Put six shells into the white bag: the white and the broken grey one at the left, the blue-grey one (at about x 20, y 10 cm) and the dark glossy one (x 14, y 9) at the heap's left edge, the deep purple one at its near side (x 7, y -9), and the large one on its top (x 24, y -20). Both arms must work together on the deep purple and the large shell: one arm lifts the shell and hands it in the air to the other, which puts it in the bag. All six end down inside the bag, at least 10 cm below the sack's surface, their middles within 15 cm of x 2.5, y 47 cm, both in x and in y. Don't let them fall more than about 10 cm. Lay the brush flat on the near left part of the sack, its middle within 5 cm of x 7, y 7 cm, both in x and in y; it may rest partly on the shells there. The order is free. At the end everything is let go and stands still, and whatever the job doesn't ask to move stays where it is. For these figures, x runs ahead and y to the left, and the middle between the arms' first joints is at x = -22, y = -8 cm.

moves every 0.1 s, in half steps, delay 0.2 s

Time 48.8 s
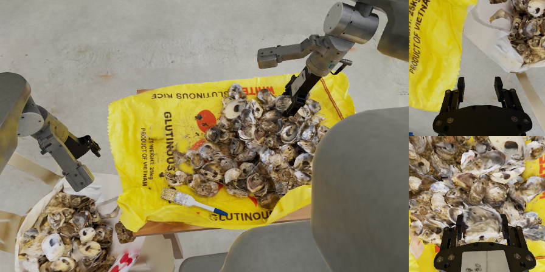C559 R549660368467594497504504600053e631586321 L433673341517598514419522445045e414594255

R397508475490464543490 L627450527515504474500
R396508477490464543490 L633458526515504474500
R398508479493466541490 L636464523515506472500
R402508478493466539490 L636466521515508472500e503518519
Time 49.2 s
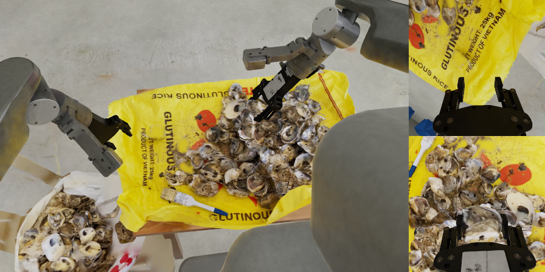C559 R528660363442579480475506597053e624594325 L458662347535591524424542450045e414594256

R418506481492472533490 L633468518515506474500e504522525
R431504488493480527490 L637470519513506474500
R450502493496486520490 L616476513510506477500
R463502493498488514490 L597478512509506481500
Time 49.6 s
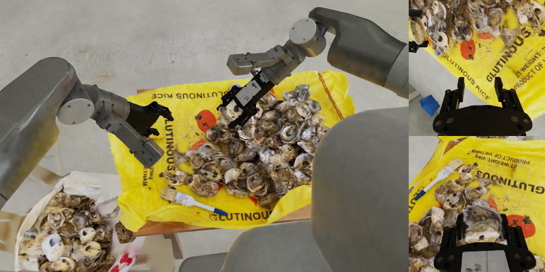C559 R512661359431562463454502589053e613603328 L484655353552579532433561458045e415596260

R480498498499494508490 L568486506506504487500
R490496500 L550490503506504491500
R498494502 L526496501
R498496502 L511498498
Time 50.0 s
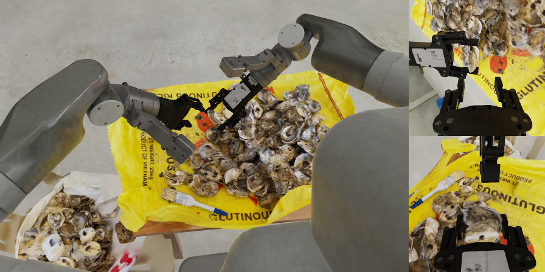C559 R507662358430558459449500586053e607607329 L499651355561571535439570463045e416597265

R498496502
R498496502
R498496502
R498496502
